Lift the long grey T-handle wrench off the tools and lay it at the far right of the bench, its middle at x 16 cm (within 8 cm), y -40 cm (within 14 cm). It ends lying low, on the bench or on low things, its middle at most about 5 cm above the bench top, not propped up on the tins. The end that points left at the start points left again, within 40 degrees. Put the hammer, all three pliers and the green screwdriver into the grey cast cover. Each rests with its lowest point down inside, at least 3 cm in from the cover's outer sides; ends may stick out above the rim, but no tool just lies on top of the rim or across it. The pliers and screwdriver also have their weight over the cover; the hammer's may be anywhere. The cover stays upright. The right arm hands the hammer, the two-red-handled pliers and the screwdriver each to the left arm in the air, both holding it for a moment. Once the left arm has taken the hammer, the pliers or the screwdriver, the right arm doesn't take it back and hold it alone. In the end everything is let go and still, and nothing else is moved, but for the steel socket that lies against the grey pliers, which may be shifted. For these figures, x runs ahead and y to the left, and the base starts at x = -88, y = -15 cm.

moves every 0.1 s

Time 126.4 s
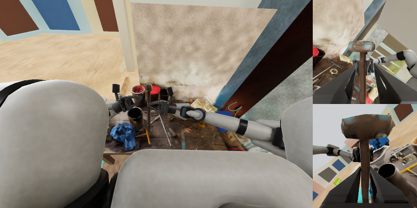C546 R492589333401487508498563578023e607566276 L486580337592471527504438422043e412535262

R499494501
R500497502
R500497501
R501499501
hold
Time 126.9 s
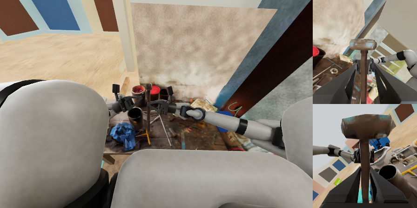C546 R492588333401486507497563578023e607566277 L485580337592471527504438422043e412535262

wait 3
L509499503
L516499507501500500500
L517497506
L516494505
L513493505
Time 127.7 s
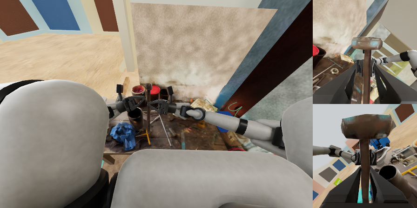C546 R492588333401486507497562578023e607566277 L490582340592473529506437423043e413537263

L512493504
L512492503
L511492503
L511493503
L511493503
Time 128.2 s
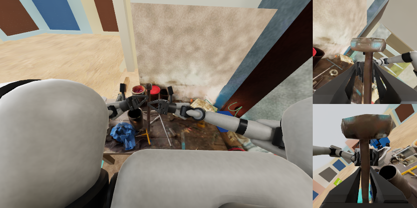C546 R492588333401486507497562578023e607566277 L494581341592473529506437423043e413538265

L511493503
L508493502502501499460
L505493501502500499460
L502495502501500499470
R497498497 L502496502501500499479
